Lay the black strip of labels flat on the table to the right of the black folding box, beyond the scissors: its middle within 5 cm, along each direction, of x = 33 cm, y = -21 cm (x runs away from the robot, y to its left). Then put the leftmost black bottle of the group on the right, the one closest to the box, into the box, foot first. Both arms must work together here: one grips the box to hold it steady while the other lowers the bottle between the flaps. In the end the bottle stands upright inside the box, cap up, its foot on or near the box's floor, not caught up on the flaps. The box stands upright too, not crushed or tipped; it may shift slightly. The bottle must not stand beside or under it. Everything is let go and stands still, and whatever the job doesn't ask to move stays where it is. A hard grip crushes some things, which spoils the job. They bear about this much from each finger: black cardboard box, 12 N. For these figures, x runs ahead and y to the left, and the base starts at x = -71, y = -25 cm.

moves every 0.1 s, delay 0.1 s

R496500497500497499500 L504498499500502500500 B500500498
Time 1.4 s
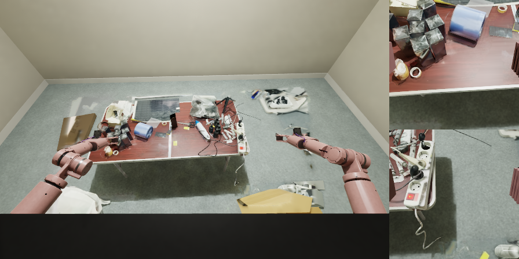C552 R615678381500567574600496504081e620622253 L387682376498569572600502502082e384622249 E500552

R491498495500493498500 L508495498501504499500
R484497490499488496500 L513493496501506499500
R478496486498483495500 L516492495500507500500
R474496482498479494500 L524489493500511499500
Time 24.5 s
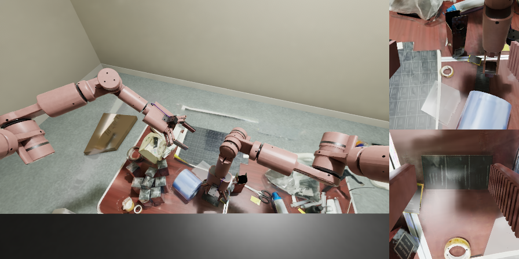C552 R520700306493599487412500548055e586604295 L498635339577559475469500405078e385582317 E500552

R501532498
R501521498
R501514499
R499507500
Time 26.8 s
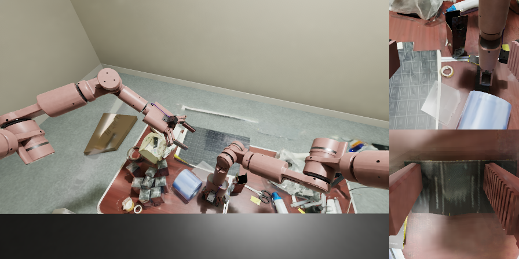C552 R520714305493599487412501548047e579604291 L498635339577559475469500405078e385582317 E500552

R500500500500500500487
R501501500500500500487
R500501500500500500487
R500500499500500500487
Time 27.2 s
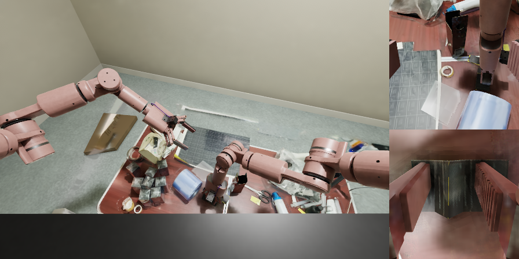C552 R519714305493599487413500549032e579604291 L498635339577559475469500405078e385582317 E500552

R501499500500500500487
R501499500500500500487
R501499499500500500487
R500499499500500500490
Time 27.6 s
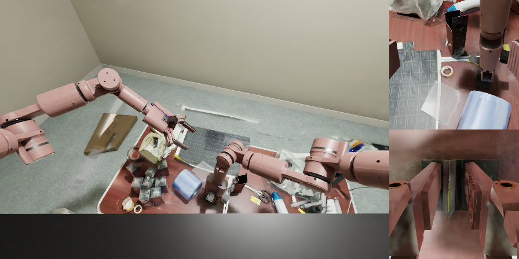C552 R519713305493599487412500548014e579604291 L498635339577559475469500405078e385582317 E500552

R500500500500500500495
hold
hold
hold
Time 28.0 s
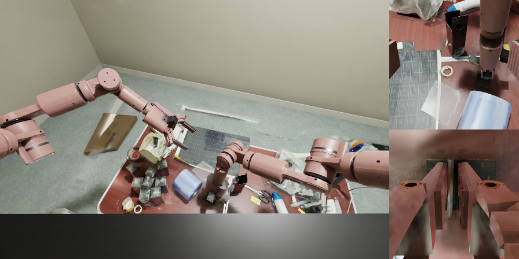C552 R519713305493599487412500548008e580604292 L498635339577559475469500405078e385582317 E500552

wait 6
R500495500
R500490500
R500478500
R500466500
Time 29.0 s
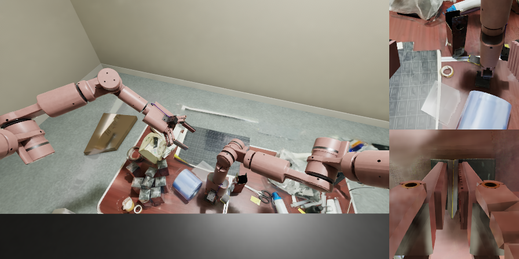C552 R520708304494599487412501548008e584605293 L498635339577559475469500405078e385582317 E500552

R518467493501503500500
R535470486502506499500
R547481482502507499500
R556494481502509498500
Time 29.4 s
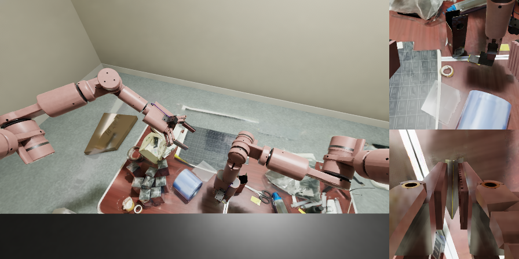C552 R530695301494599489416500554008e598607294 L498635339577559475469500405078e385582317 E500552

R561499487502511497500
R562501494502511497500
R562502511503511497500
R558501523503511498500e547491492
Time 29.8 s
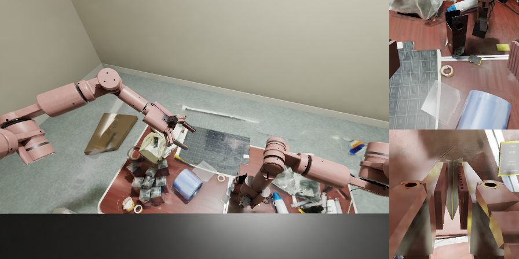C552 R555694297496600493426501567008e621608291 L498635339577559475469500405078e385582317 E500552

R549501537502512497500e533490498
R539501546502512497500
R526503554503510498500
R518505558502509498500
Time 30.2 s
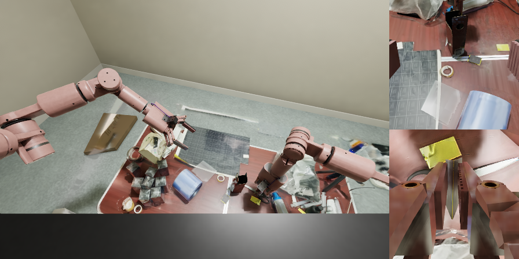C552 R576695318499600498440501580008e633604292 L498635339577559475469500405078e385582317 E500552

R509514545501507499500
R501523533501503500500
R500526516
R499525503
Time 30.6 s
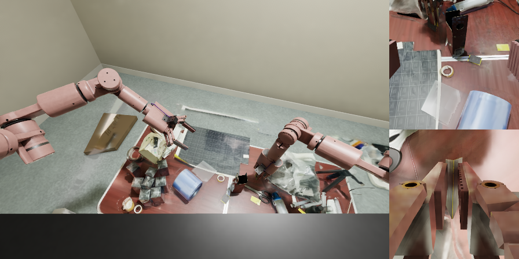C552 R577702332499600499445500583008e629604296 L498635339577559475469500405078e385582317 E500552

R499518499
R500513498
R499507499
R500501500
